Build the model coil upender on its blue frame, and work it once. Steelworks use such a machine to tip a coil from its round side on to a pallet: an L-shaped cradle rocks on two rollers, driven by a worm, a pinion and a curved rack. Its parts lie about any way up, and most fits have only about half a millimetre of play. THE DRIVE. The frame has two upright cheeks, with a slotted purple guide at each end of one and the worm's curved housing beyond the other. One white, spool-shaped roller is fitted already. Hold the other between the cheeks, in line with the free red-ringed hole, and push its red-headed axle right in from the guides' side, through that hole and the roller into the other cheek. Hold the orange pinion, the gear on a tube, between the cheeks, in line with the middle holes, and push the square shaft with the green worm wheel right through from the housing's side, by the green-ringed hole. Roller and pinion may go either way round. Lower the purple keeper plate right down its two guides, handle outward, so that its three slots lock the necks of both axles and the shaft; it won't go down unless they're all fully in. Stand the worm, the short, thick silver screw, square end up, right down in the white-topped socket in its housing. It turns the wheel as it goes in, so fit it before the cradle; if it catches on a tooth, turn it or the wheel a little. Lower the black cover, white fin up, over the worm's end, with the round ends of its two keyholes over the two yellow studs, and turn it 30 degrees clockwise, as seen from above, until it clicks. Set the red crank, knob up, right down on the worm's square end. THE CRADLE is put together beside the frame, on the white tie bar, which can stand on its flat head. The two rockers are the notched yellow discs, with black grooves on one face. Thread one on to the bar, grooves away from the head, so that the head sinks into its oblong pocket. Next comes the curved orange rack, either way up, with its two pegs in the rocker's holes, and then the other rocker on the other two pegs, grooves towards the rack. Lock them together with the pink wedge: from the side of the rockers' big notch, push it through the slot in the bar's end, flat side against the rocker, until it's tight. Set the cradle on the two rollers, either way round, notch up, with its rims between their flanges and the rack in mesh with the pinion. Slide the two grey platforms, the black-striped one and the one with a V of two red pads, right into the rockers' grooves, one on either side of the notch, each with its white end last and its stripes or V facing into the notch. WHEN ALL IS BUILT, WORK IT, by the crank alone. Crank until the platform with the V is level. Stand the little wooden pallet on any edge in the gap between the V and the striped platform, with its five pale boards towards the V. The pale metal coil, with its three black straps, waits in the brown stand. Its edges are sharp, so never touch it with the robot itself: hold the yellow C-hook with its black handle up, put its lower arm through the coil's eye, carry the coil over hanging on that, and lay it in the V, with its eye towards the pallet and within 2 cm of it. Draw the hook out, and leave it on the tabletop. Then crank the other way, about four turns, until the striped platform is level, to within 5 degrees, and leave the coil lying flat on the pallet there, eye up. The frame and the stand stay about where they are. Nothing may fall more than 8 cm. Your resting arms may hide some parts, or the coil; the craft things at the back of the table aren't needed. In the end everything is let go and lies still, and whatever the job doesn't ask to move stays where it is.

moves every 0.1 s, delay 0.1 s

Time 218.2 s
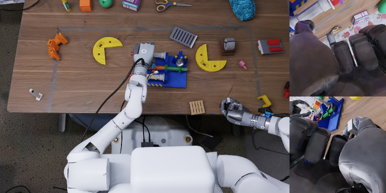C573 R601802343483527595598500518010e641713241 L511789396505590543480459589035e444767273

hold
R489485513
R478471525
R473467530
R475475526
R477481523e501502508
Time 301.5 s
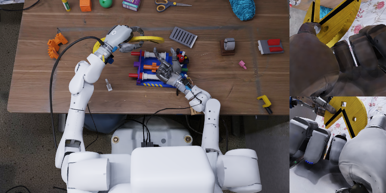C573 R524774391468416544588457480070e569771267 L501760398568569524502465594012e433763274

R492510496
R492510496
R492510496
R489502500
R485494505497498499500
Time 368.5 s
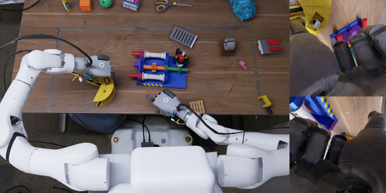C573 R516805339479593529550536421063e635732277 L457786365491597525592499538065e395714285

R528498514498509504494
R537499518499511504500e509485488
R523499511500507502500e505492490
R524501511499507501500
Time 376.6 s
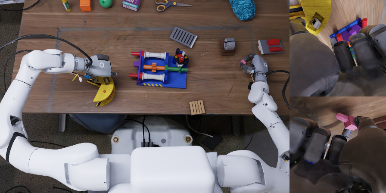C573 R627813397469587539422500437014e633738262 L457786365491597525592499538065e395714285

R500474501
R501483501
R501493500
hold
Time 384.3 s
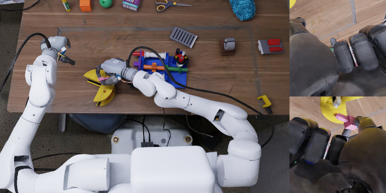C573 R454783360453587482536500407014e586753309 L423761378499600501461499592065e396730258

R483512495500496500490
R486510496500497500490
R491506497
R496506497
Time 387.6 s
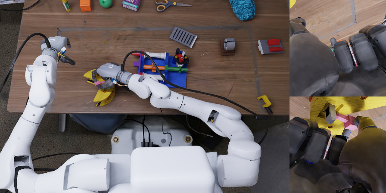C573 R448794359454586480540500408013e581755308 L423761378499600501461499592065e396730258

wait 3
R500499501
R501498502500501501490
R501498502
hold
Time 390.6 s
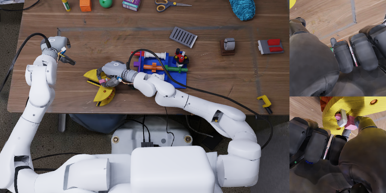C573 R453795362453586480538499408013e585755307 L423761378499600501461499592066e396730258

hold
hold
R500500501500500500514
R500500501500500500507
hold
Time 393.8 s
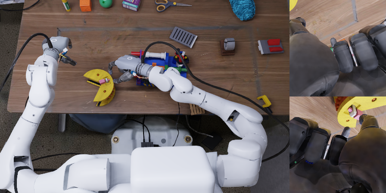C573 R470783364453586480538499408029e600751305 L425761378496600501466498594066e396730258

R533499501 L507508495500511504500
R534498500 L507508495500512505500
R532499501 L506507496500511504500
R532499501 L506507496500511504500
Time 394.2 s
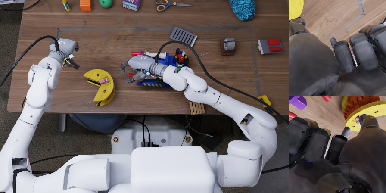C573 R482783364453586479538499408029e610748301 L429764376490600502481496598066e396729256

R535499501 L507507496500512505500
R533499502 L507507496500510505500
R518499502 L508508495500512505505
R504499500 L511511493500516506505
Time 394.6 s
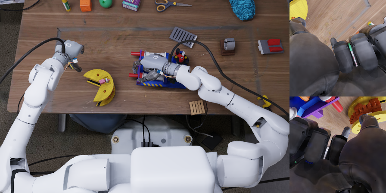C573 R496783365453586480538499408029e619743296 L433767375484599505500495600066e395726255

R499498499 L512513493500517507500
R499498499 L512513493500517507500
R499498500 L512513492500517507500
L512512493500517507500
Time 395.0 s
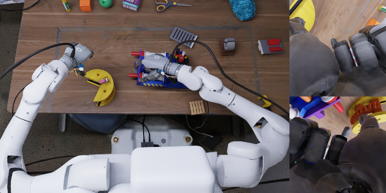C573 R496783365453586480538499408029e620743296 L438771373477597510522496597069e394723256

L512512494500517507505e501500511
L512511494500518507505e502504512
L514510495500518506500
L513509496501517507500
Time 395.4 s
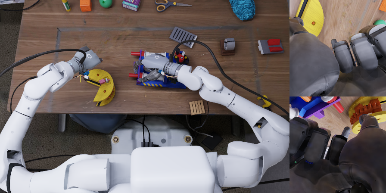C573 R496783365453586480538499408029e620743296 L443776369470594516547500588073e393722260

L513511495501517507500e503505514
L514511494500517507500e505512515
L515509495500517506500
L514508496501518506500
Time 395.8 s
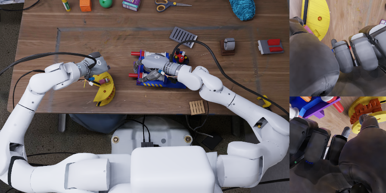C573 R496783365453586480538499408029e620743296 L449781367466591524567505574073e394722266

L514510495501518506500
L514510495501517507500e509514519
L516509495500517507500e510515520
L517508496500518506500
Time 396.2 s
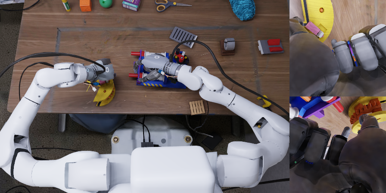C573 R496783365453586480538499408029e620743296 L455786364464587535584514552073e395724274

L510504499501511503500
L504506502501504500500
L500510503
L500511501499501501500e499497503
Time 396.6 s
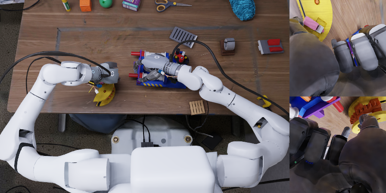C573 R496782365453586480538499408029e620743296 L458789364466585541590517540073e397727278

L500510500e498494504
L499508502500501501500
L499507502
L499507502
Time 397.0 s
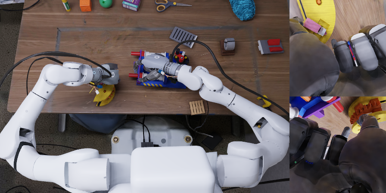C573 R496782365453586480538499408029e620743296 L458793364465584541590519539073e397726279

L499507501
L500506500
L501503499499500500491e498496501
L500502499500500500491e498495501
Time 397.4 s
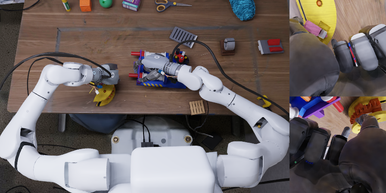C573 R496782365453586480538499408029e620743296 L457795365465584541590518539072e398727279

hold
hold
hold
hold
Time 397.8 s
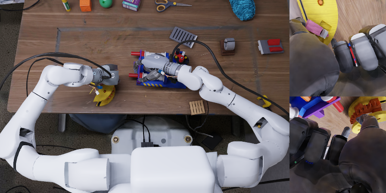C573 R496782365453586480538499408029e620743296 L457796365465584541590518539067e397726279

L500499501500500500460
L500499501500500500460
L500499501500500500460
L500499501500500500460
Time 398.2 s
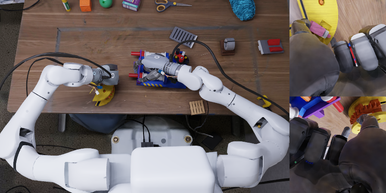C573 R496782365453586480538499408029e620743296 L457796365465584541590519539052e397726279

L501499501500500499460
hold
hold
hold
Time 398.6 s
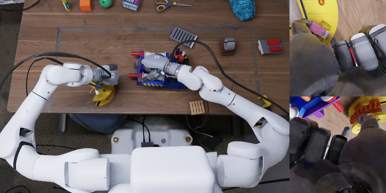C573 R496782365453586480538499408029e620743296 L457796365466585541590518539052e397726279

hold
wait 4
L500500500500500500514
L500500500500500500505
hold
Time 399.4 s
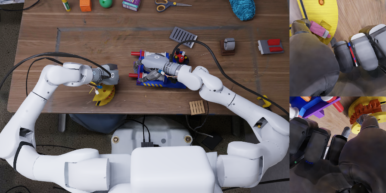C573 R496782365453586480538499408029e620743296 L457796365466585541590518539053e397726279

hold
hold
hold
L500500500500500500512
L500500500500500500512
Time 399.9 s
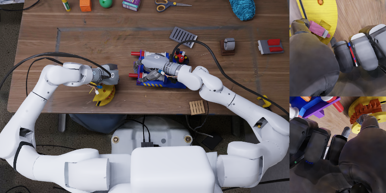C573 R496782365453586480538499408029e620743296 L457795365466585541590518539057e397726279

L499500500500500501505
L500501499
hold
L501501498
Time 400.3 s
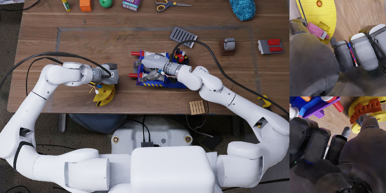C573 R496782365453586480538499408029e620743296 L457795366465584541590518539063e397726279

L500501498499501500513
L500501498499501500513
L500502499500500500506
L500502499
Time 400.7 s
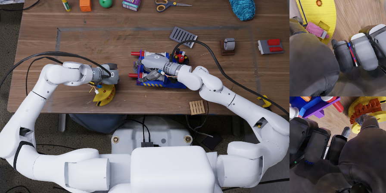C573 R496782365453586480538499408029e620743296 L457795365466584541590518539075e397726279

L500502498
L500501498
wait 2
L501494497
L502487495
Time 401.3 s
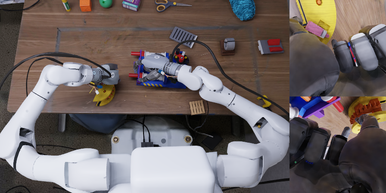C573 R496782365453586480538499408029e620743296 L458795365466585541590518539075e397726279

L503478495
L504472495
L502481499
L499494502
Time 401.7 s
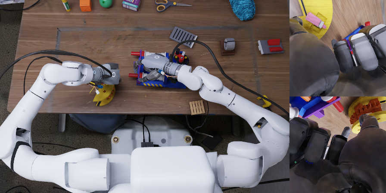C573 R496782365453586480538499408029e620743296 L459788362466585540590518539075e396722279

hold
hold
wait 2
L503497506498494496500
L506495513496487491500
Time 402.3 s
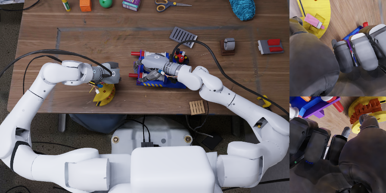C573 R496782365453586480538499408029e620743296 L460786363466585540590517540075e396722279

L504494518496484489500
L502496518496484490500
L499496517495484491496e505511500
L498497516495484491500e505511500
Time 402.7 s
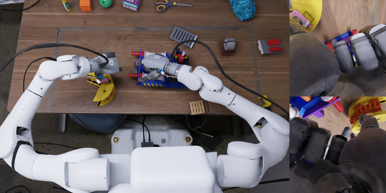C573 R496782365453586480538499408029e620743296 L461783369471591530583508556075e396723280

L496497517495484491500
L494498516494484491500
L492499516494483491500
L491500515494483492500
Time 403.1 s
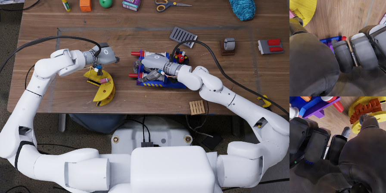C573 R496782365453586480538499408029e620743296 L460782376478596517568502573074e398727280

L489502513493484493494
L488503512492484492494
L487504512492483492500
L486504511492484493500
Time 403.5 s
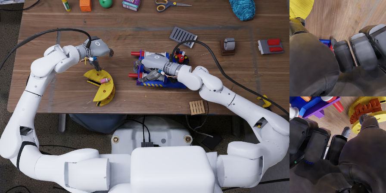C573 R496782365453586480538499408029e620743296 L456782381488599504550503587068e399729280

L486505509491484493500
L485506508491484493500
L485507507491484493495
L484508505490485493495
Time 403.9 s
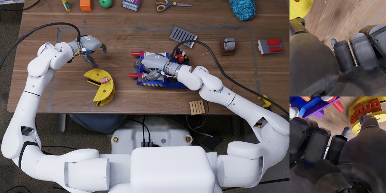C573 R496782365453586480538499408029e620743296 L449784385501599489526511596066e400731280

L484509504490485493500
L484508504490484493500
L485508501490485493500
L486510499489485493500
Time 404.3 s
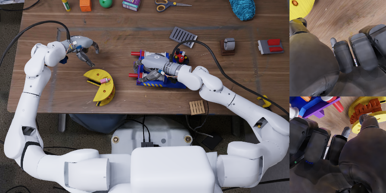C573 R496782365453586480538499408029e620743296 L443787387515596477507523597063e401733280

L486511498489485493495
L486511498489486493495
L486511496488486493500
L488509495488486493500
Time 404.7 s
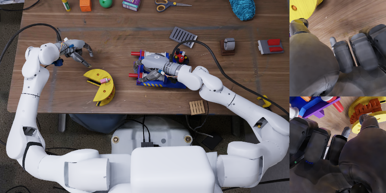C573 R496782365453586480538499408029e620743296 L438791386529590468492536593058e402734280

L489508495489486493500
L489509494489486493500
L490510492488487492495
L491509491488487492495
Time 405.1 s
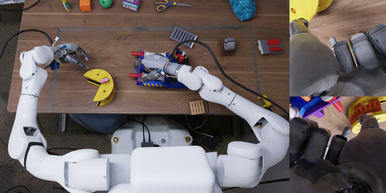C573 R496782365453586480538499408029e620743296 L432795383547579461477554581056e403736280

L492508491488487492500
L493507490488487492500e497496500
L495508489487487492500e497495500
L493509488487488493500
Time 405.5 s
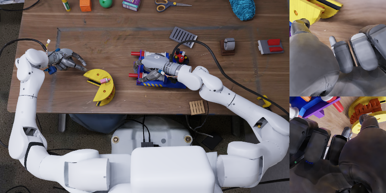C573 R496782365453586480538499408029e620743296 L430798379564565459471570566052e403736281

L496507488487489491500
L497505489487488491500
L498503490488488491500
L500501489488488491500e496493500
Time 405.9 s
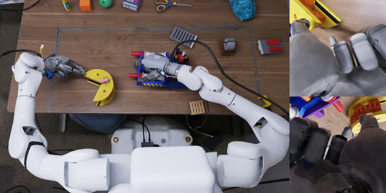C573 R496782365453586480538499408029e620743296 L428800374578548461472584547052e403736281

L500501488487488490500e495492500
L497504487487489492500
L500502493492494495500
L501500494494495495500
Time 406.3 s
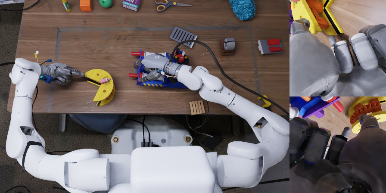C573 R496782365453586480538499408029e620743296 L428800370589532467477593529052e402734281

L502499494492493493500
L501500493492493493500e496493501
L502497493491492492500e495491501
L500498491488491492500
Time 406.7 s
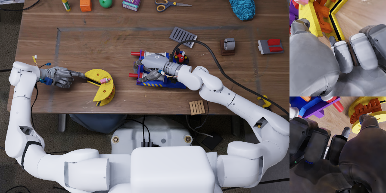C573 R496782365453586480538499408029e620743296 L430799368595518474486597517052e401733281

L501500494492494495500
L501500498498498498500
hold
hold
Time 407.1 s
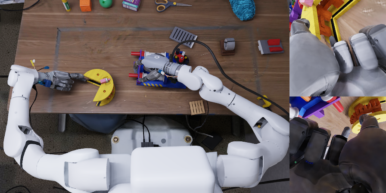C573 R496782365453586480538499408029e620743296 L430799366597511479491599508052e401732281

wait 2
L502497497495496495500
L504494495490492491500
L501497497493494494500
L500499499498498498500
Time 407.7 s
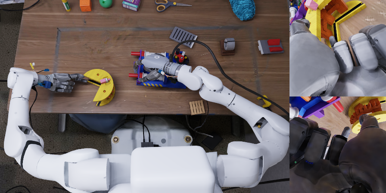C573 R496782365453586480538499408029e620743296 L431798365599502485498600500052e401733281

hold
hold
hold
L515500498
L530500495
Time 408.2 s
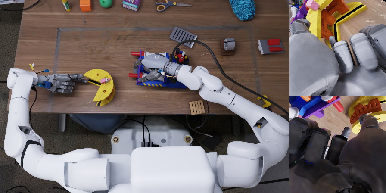C573 R496782365453586480538499408029e620743296 L432797365599501486499600499052e401733281

L523500495
L522500495
L529501495e499502493
L523500495e498499495
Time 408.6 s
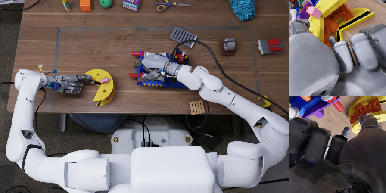C573 R496782365453586480538499408029e620743296 L442797364599500487500600500052e402736277

L515503494
L519502495
L520499496
L514500497
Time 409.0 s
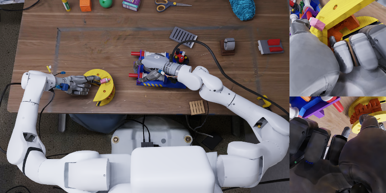C573 R496782365453586480538499408029e620743296 L450797362599500486499600499052e402737275

L506500499500500500485
L502500499499500500485e498497501
hold
L499502500
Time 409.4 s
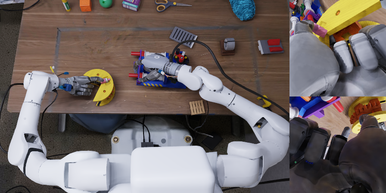C573 R496782365453586480538499408029e620743296 L453797362599500486500600499036e402738275

L500501501
hold
L500501500500500500464
L499501500500500500464
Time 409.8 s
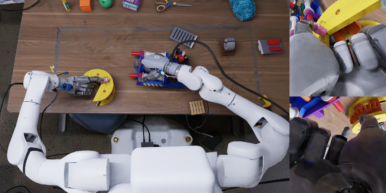C573 R496782365453586480538499408029e620743296 L453797362599500486500600499036e402737275

L499501500500500500475
L500501500500500500475
L500501500500500500475
L500495500
L500489500
L500480500
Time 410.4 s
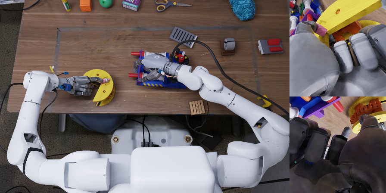C573 R496782365453586480538499408029e620743296 L453797362599500486499600498028e402737275

L500475502
L500474502e490483501
L500473502e490481501
L498484502
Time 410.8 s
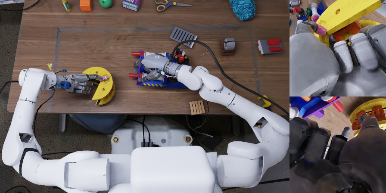C573 R496782365453586480538499408029e620743296 L453788361599500487500600498028e400733274

L499494502
L500497501
L500497501
L501497501
L501497501
L501497501
L501497501
L501497501
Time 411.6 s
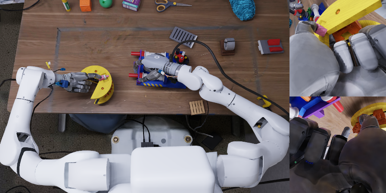C573 R496782365453586480538499408029e620743296 L453785362599500486499600498028e398731275

hold
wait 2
R495506487506504501500
R490512474513507501500
R486519457513506502500 L503500502506501506490
